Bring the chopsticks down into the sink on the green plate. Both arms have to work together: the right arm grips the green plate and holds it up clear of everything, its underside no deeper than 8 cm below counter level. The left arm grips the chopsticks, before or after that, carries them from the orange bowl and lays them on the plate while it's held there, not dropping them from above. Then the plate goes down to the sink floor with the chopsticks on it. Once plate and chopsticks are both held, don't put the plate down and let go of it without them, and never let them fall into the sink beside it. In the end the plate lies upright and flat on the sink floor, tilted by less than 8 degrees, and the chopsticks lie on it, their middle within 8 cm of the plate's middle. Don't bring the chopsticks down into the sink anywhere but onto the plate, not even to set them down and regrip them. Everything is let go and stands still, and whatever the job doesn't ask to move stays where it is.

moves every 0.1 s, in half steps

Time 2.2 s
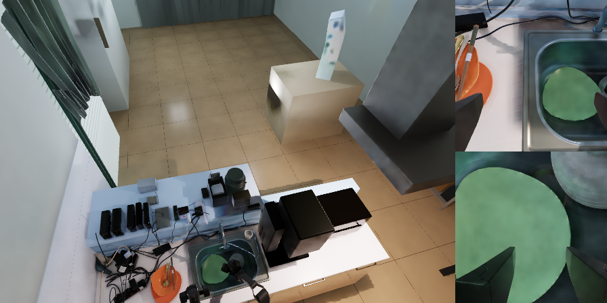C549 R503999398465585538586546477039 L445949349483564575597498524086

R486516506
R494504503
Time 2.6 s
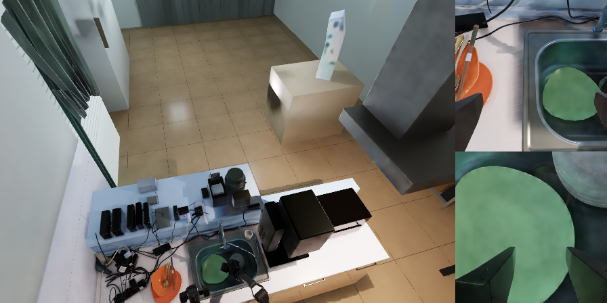C549 R502999399464585538585546476039 L445949349483564575597498524086

R500506500 L489508506497500500460
R503512500501500501500 L479514511493500499460
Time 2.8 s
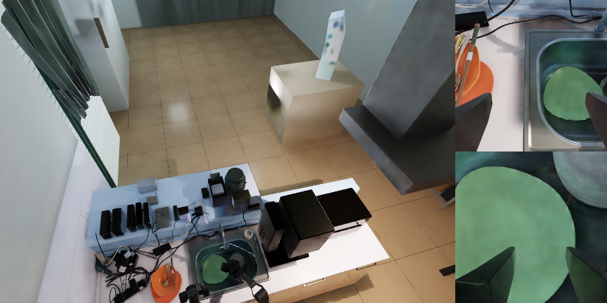C549 R502999399464585538585547476039 L443950349482565574597498525061

R507528495502498504500 L457528523489500498460
R510538495502498507500 L441538532484500496475
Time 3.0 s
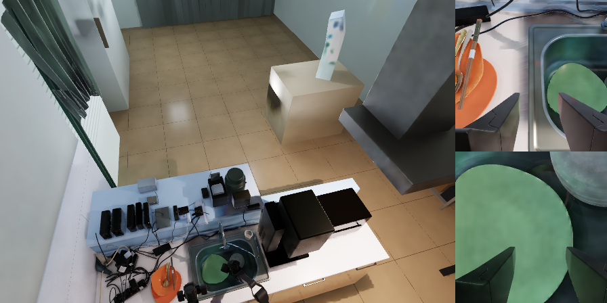C549 R502999399462584539584549476039 L438953352483569571597498525028

R508546494502500507500 L424554542479498497500
R507550495500500506500 L417558546476500497500
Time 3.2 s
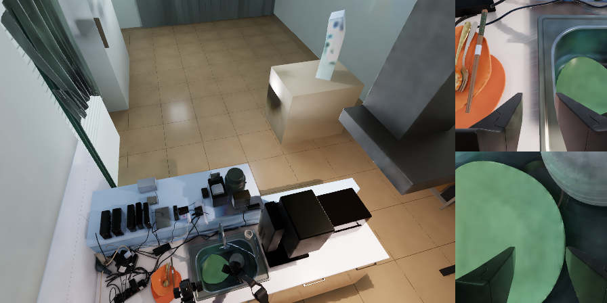C549 R503999398460583539583551477039 L431959356484574565597499526024

R499548501 L412560549474500495500
R493544507500498503500 L412560549473500494500
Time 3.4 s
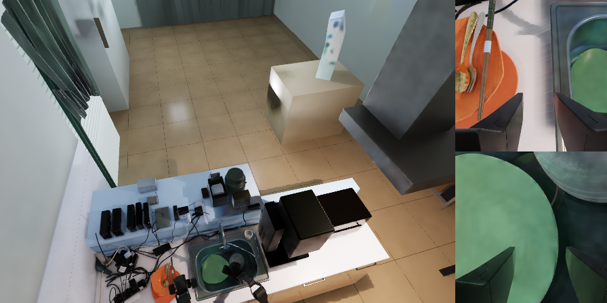C549 R503999398459583539582552477039 L421965361485580557597500526024

R491532510 L410560548473498494500
R489524509 L411560546474500495500
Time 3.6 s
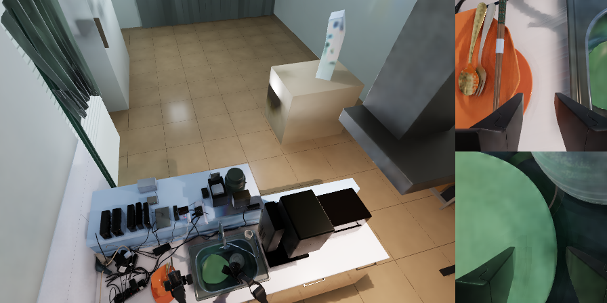C549 R502999399458582539582552477039 L413971366486586549596500527024

R490518508 L421552542477500495500
R493516507 L430548538479500497500
